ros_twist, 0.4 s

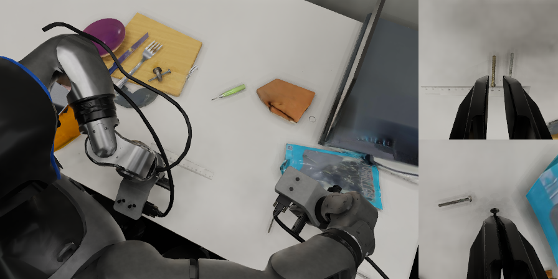R 264 -256 39, -3 38 -92, 100 3 -2, 2. L 159 -4 42, 13 4 -99, -21 98 1, 12. Camera 68 -202 756, 28 21 -94, 60 -80 0

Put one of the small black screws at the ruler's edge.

right_twist: {linear: {x: -0.007, y: 0.026, z: 0.015}, angular: {x: 0.09, y: 0.01, z: -0.26}}
right_gripper: {position: 0.000}
left_twist: {linear: {x: 0.049, y: 0.031, z: 0.022}, angular: {x: 0.01, y: -0.01, z: 0.16}}
left_gripper: {position: 0.016}
